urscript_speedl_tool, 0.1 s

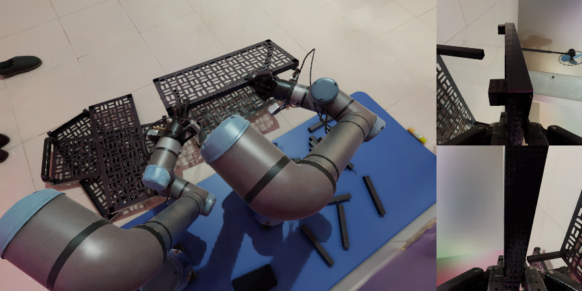R 115 683 562, -87 17 46, 9 98 -19, 22. L -113 682 454, 23 16 96, -9 -98 18, 22. Camera 1003, 0 92 40, 100 0 0

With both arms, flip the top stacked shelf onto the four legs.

speedl(in_tool([0.044, 0.034, -0.022, 0.12, -0.04, -0.09]), a=5) # right
rq_move(255) # right
speedl(in_tool([-0.041, -0.036, 0.025, -0.14, 0.04, 0.11]), a=5) # left
rq_move(255) # left
